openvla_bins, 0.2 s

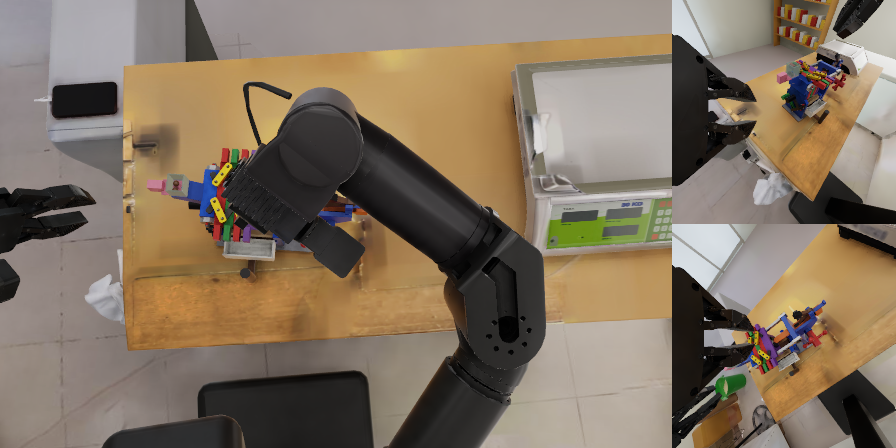R -109 -51 843, -19 -12 98, -62 79 -3, 24. L -409 -25 940, 54 -16 82, -51 71 48, 37. Camera 1113, 0 -21 -98

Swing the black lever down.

135 127 127 128 124 113 61 134 127 132 116 137 119 93
